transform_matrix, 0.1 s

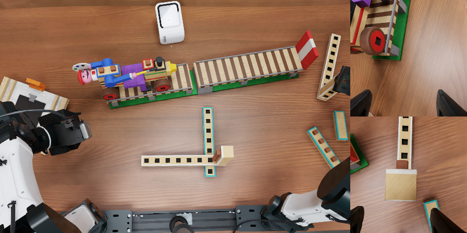R 349 -462 174, 47 -17 -86, -36 -93 -1, 57. L 253 276 152, 47 -51 -72, -88 -28 -39, 57. Camera 22 33 910, 31 -2 -95, -3 -100 1
right matrix: 0.805 -0.360 0.472 0.349 -0.315 -0.933 -0.174 -0.462 0.503 -0.009 -0.865 0.174; gripper: 0.057
left matrix: 0.003 -0.880 0.475 0.253 -0.816 -0.277 -0.508 0.276 0.578 -0.386 -0.719 0.152; gripper: 0.057

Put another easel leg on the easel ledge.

right matrix: 0.806 -0.364 0.467 0.357 -0.319 -0.931 -0.175 -0.466 0.499 -0.008 -0.867 0.159
left matrix: 0.003 -0.880 0.474 0.253 -0.816 -0.277 -0.508 0.276 0.578 -0.385 -0.719 0.152; gripper: 0.058
